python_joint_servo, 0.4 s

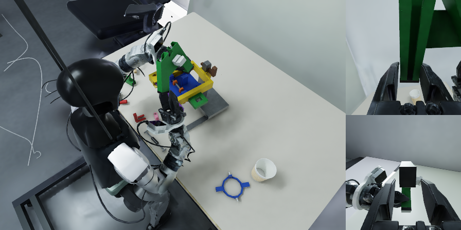R joints -23 -12 2 -19 -7 -54 6, 196 -61 339, 8 44 89, 6 -90 44, 33. L joints -70 41 -18 -6 -63 16 -35, 282 -35 375, 9 -94 33, -94 -19 -29, 26. Camera -35 -357 824, 34 40 -85, 76 -65 0
right.servo_j([-0.408, -0.212, 0.043, -0.339, -0.117, -0.948, 0.098])
right.gripper.move(0.033)
left.servo_j([-1.219, 0.708, -0.313, -0.099, -1.101, 0.286, -0.615])
left.gripper.move(0.026)

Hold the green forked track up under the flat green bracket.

right.servo_j([-0.418, -0.209, 0.046, -0.363, -0.119, -0.909, 0.101])
left.servo_j([-1.221, 0.706, -0.319, -0.097, -1.101, 0.284, -0.618])
left.gripper.move(0.000)
